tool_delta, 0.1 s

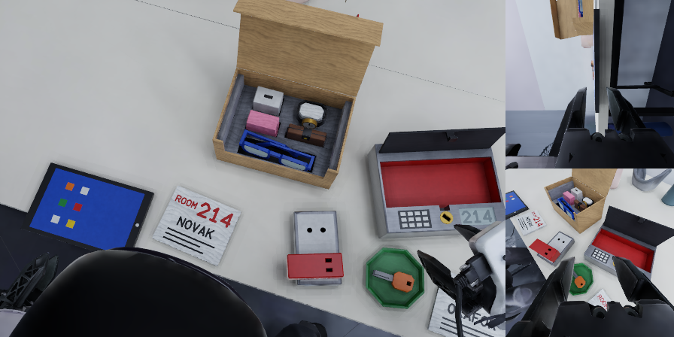R 224 541 82, -42 62 66, 85 1 52, 52. L -289 665 77, 51 -1 86, -1 100 2, 27. Camera 669, 0 95 31, 100 0 0

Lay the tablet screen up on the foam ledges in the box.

R500500500500500500501 L502501504499501499501
